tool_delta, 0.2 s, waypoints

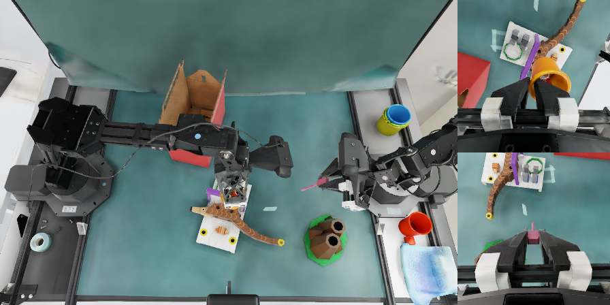R 227 699 245, -61 79 9, 13 -1 99, 15. L 2 684 234, 3 100 -3, 11 -3 -99, 3. Camera 906, -1 91 42, 100 1 0

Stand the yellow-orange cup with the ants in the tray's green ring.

R500500500500500500485 L500471500499498521497
